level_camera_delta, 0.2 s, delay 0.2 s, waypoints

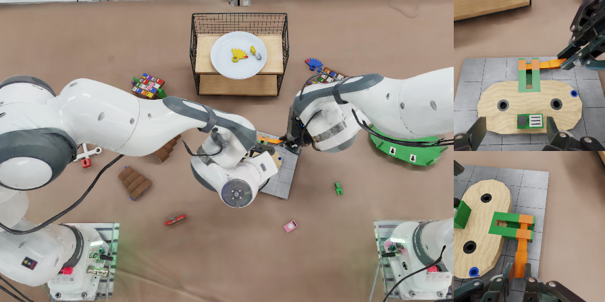R 165 1028 385, -50 86 9, 17 -1 98, 15. L 52 997 304, 14 86 49, 95 2 -30, 70. Camera 1065, -3 95 32, 100 3 0

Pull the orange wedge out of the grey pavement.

R500500500500500500485 L515518500498499500499
